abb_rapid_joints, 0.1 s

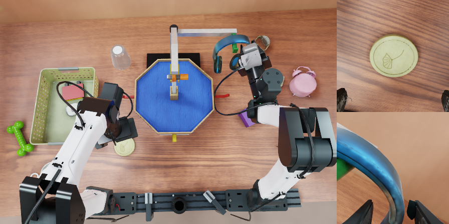R joints -1 110 42 67 -8 -29, 499 -244 185, 99 11 0, 9 -87 49, 40. L joints -11 83 55 -67 3 -27, 209 203 95, -8 -3 -100, 28 -96 0, 89. Camera 33 31 895, 32 0 -95, -2 -100 -1
T_ROB_R: MoveAbsJ [-1.1,109.6,42.1,67.3,-8.2,-28.7], vmax, fine, tool0;
T_ROB_R: g_MoveTo 39.5;
T_ROB_L: MoveAbsJ [-11.5,83.0,55.3,-66.6,2.5,-27.0], vmax, fine, tool0;
T_ROB_L: g_MoveTo 89.1;

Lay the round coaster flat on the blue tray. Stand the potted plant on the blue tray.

T_ROB_R: MoveAbsJ [-1.3,108.5,41.5,67.6,-8.7,-28.7], vmax, fine, tool0;
T_ROB_L: g_MoveTo 89.9;
